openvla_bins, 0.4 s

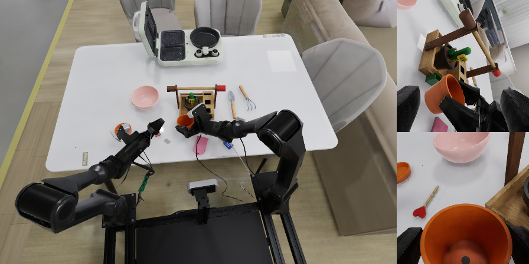R -52 -41 952, -72 -18 67, 64 -56 53, 75. L -160 -17 850, 48 -60 64, 49 -41 -76, 75. Camera 885, -1 -50 -87

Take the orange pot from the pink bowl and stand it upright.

131 134 134 147 130 110 194 128 128 128 128 128 128 230
